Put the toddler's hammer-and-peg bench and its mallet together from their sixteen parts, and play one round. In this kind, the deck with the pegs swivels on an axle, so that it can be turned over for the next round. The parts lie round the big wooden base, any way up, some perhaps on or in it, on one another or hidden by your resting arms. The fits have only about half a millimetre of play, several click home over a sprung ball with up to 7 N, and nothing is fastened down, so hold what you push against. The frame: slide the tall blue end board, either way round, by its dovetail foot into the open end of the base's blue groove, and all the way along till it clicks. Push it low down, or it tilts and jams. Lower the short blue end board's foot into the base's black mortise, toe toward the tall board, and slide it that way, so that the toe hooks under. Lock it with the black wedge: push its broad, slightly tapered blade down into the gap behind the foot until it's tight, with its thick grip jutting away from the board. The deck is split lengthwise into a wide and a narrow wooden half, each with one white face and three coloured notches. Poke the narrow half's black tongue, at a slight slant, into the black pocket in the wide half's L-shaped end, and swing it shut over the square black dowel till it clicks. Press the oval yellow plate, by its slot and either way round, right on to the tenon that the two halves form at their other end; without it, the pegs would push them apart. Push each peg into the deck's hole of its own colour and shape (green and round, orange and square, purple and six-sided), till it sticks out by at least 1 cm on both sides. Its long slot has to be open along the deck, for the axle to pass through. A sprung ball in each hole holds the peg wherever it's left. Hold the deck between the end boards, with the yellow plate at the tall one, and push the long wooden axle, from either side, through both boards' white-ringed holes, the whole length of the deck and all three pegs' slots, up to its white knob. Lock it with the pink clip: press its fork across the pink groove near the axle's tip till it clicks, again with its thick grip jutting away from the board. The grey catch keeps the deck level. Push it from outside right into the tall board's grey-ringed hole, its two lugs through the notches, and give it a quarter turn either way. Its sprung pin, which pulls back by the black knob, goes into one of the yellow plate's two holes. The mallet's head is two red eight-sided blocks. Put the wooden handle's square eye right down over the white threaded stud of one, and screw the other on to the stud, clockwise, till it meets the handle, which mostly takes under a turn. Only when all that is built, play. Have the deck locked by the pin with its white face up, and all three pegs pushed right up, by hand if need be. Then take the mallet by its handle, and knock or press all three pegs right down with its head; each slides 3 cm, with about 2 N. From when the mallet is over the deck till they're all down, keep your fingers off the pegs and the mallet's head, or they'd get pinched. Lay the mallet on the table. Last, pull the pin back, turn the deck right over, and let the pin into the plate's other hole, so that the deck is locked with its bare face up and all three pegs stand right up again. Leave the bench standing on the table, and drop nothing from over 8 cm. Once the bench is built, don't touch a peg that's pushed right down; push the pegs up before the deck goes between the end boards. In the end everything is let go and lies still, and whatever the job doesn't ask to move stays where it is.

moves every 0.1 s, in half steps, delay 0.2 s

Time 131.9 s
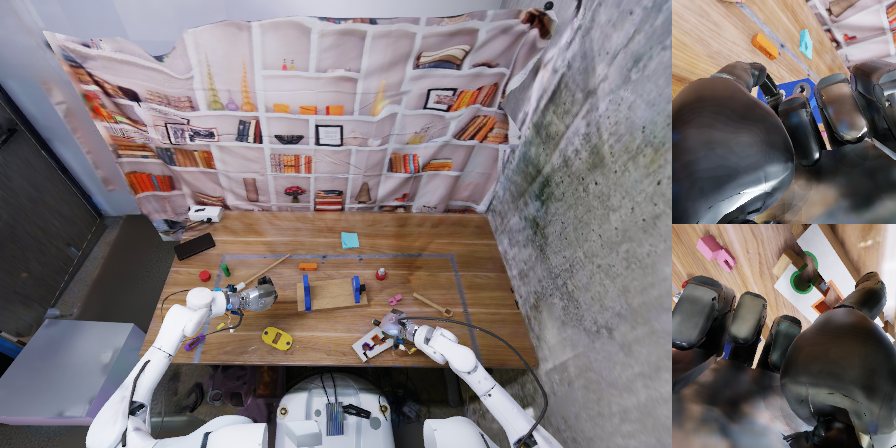C553 R549807358493600496553501415092e620744258 L440782392496555583600500505000e380728274

R464510487513494480500
R467510489511496485500
R471510491509496489500
R475510491507496488500
R479510493507496488500
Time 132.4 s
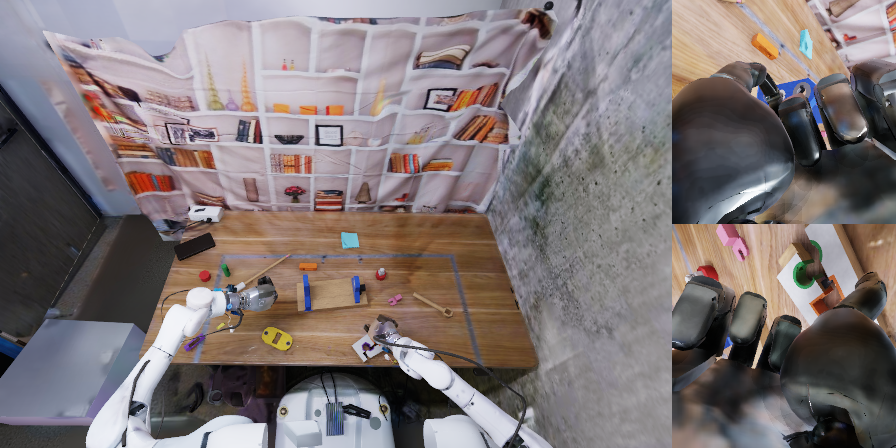C553 R544810357514599510557500418092e616749259 L440782392496555583600500505000e380728274

R476508494509496489500
R481506494504496493500
R484504491
R494498499
hold
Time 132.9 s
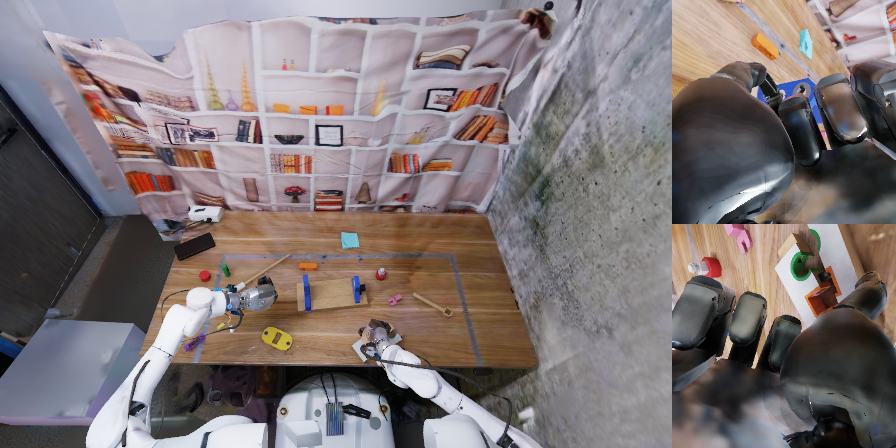C553 R541811356521597514559499419092e614752260 L440782392496555583600500505000e380728274

hold
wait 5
R503518504
R503532506
R506536506500502500500
R505530503
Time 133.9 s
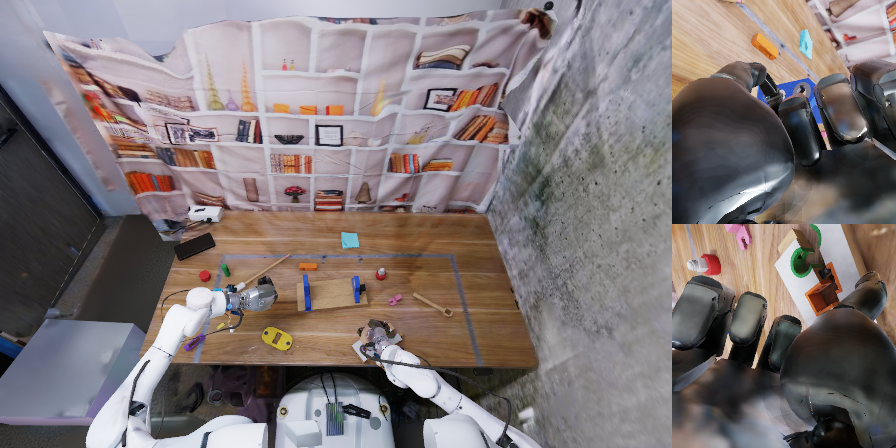C553 R541813357521597515559500419092e613753260 L440782392496555583600500505000e380728274

R504526500
R504524500
R504518500
R504516500
R504516500
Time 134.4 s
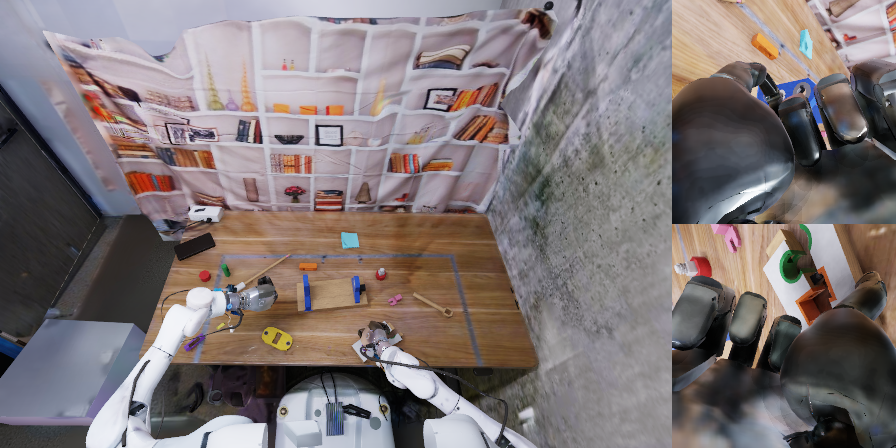C553 R542819358521597515558500419092e612754259 L440782392496555583600500505000e380728274

R504518500
R503516499
R503510499500500500460
R501504498500500500460
R503502499500500500460
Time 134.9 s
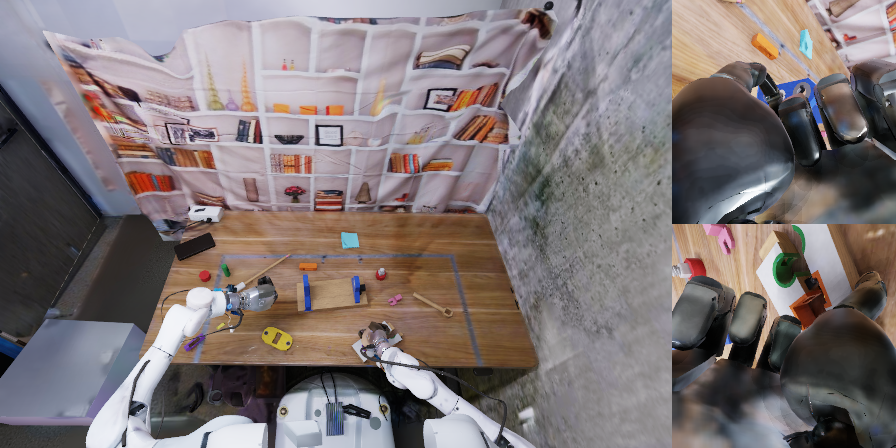C553 R542821358520597515558500419077e612754259 L440782392496555583600500505000e380728274

R504504497500500500460
R504504497500500500460
R503504499
R503502499
R503502499
